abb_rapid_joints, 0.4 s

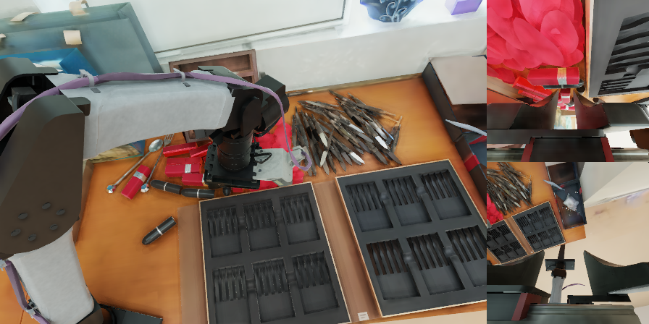R joints -11 86 111 -88 -5 -10, 273 -354 301, 46 -1 -89, 0 -100 1, 87. L joints -32 116 80 -59 -6 51, 302 177 21, -2 14 -99, -99 -12 0, 32. Camera 56 13 554, 47 19 -86, 21 -97 -10
T_ROB_R: MoveAbsJ [-10.7,85.9,110.8,-88.1,-4.6,-9.6], vmax, fine, tool0;
T_ROB_R: g_MoveTo 87.0;
T_ROB_L: MoveAbsJ [-32.1,115.9,80.4,-59.4,-6.4,51.0], vmax, fine, tool0;
T_ROB_L: g_MoveTo 31.9;

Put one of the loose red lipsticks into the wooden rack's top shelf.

T_ROB_L: MoveAbsJ [-31.4,116.6,80.3,-58.8,-6.3,51.2], vmax, fine, tool0;
T_ROB_L: g_MoveTo 6.4;
